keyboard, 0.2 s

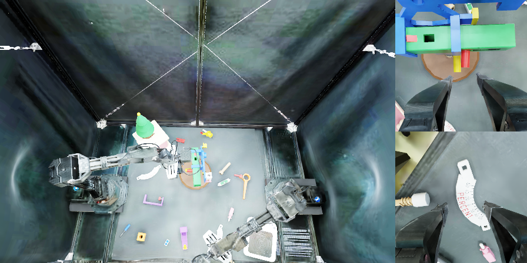R 113 1207 -25, -1 100 -2, -66 0 75, 46. L -49 1045 311, 52 86 0, 8 -5 -100, 30. Camera 1256, 2 90 44, 100 -2 0

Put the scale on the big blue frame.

R> f9 x1
